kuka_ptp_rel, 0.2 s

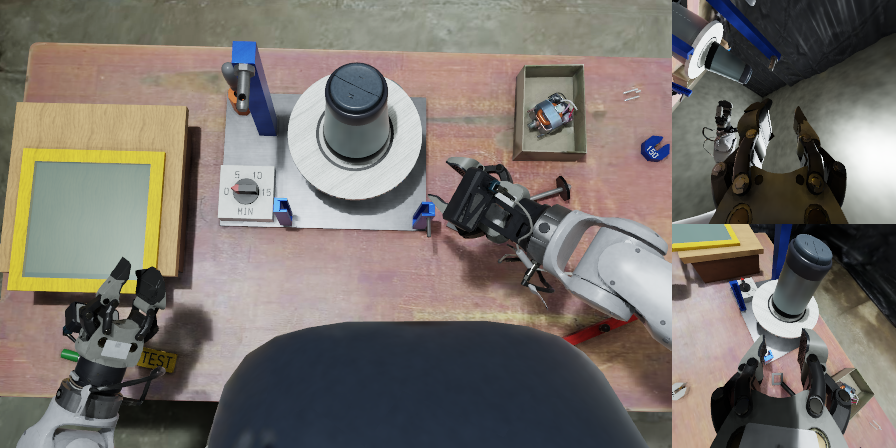R joints -40 -18 15 -118 -45 -7 6, 395 -116 238, 50 74 -45, 86 -46 21, 45. L joints 145 -62 -97 -121 -72 -21 -36, 259 270 286, 94 -32 10, 16 69 70, 27. Camera 188 23 1067, 17 0 -98, 3 -100 0

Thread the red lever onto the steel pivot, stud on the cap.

R: PTP_REL {A1 0.66, A2 2.98, A3 -0.62, A4 -0.66, A5 -2.52, A6 -4.94, A7 1.75}
L: GRIP(28.5)
